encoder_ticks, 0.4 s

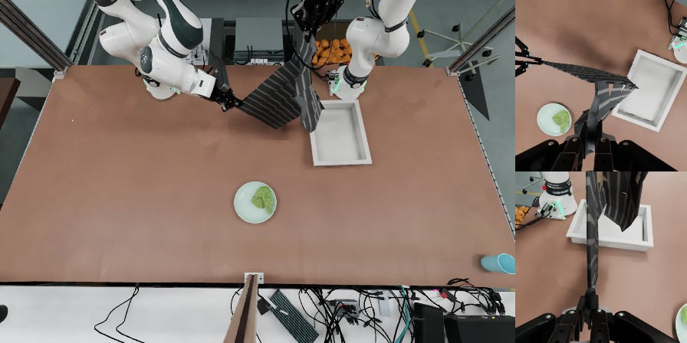R joints 26 -11 17 -132 55 131 -94, 324 -55 327, -15 65 -74, 97 22 0, 12. L joints -28 1 -23 -65 1 65 107, 324 162 618, 0 1 -100, -39 92 1, 12. Camera 859 32 1055, -33 -1 -95, -1 100 -1
2343,1926,2239,544,2679,3537,977,12,1734,2060,1787,1313,2062,2785,3267,12

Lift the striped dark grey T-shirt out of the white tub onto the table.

2354,1946,2237,555,2687,3554,973,0,1734,2060,1787,1313,2062,2785,3267,0
